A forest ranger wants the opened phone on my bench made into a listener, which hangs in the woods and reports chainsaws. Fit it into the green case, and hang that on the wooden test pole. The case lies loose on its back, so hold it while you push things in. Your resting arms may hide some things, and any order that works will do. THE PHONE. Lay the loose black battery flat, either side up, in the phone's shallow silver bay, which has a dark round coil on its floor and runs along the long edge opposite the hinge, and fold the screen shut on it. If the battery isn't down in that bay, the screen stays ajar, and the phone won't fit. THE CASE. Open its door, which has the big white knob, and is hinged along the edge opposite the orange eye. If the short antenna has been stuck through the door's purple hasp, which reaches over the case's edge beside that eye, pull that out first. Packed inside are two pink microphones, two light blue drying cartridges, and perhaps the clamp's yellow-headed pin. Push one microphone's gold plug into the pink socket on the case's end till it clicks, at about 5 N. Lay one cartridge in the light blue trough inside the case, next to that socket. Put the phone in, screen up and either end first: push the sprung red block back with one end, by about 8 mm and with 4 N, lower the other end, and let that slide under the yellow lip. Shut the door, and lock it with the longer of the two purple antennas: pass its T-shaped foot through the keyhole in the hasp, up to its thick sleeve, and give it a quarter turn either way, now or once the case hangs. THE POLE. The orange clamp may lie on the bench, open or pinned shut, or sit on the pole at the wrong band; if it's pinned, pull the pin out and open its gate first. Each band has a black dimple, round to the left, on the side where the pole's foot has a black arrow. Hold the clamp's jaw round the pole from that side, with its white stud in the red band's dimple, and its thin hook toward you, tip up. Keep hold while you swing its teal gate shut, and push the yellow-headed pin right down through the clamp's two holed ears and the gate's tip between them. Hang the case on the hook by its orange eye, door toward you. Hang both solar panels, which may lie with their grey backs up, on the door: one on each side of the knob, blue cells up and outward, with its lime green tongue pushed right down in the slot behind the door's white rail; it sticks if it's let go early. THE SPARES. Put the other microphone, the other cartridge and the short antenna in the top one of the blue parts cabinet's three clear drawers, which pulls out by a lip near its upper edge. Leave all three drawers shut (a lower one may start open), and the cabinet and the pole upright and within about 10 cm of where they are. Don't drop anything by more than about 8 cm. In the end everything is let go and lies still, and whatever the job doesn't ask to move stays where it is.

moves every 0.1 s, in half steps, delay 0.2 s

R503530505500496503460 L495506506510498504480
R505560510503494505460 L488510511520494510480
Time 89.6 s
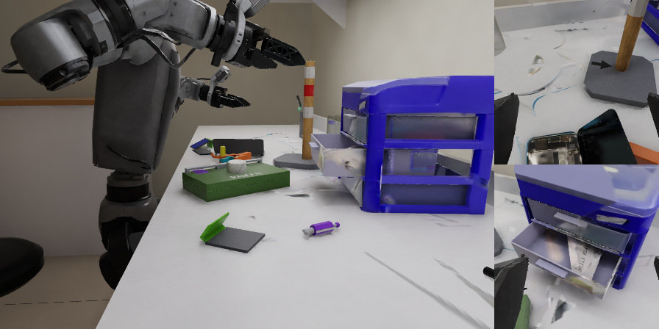C512 R517490403586530542544500410080e440488363 L499513521595525479479497402080e433522500

R506572511502492507460 L487512512525494511490
R509578514500488508472 L487508512528494511500
R512582516498486509485 L485510514529496512500
R513578512496488507495 L484510512529496512500
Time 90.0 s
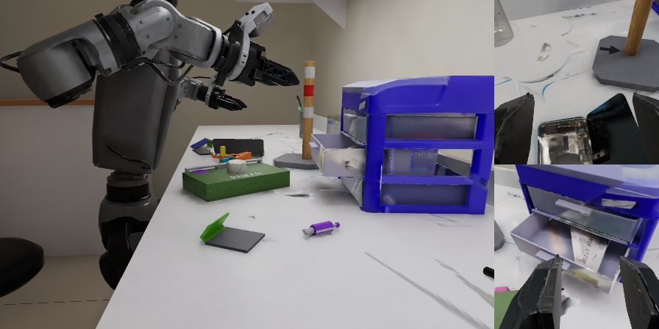C512 R519500404583531547548504412025e441495365 L496516523593533486482507402060e430521500

R515578516493486507500 L481512512529498512500
R519578517492484506500 L478512513529498512500
R518572519493486505500 L479512511526498513500e467486498
R520572526490484502500 L478514510528500514500e466484496
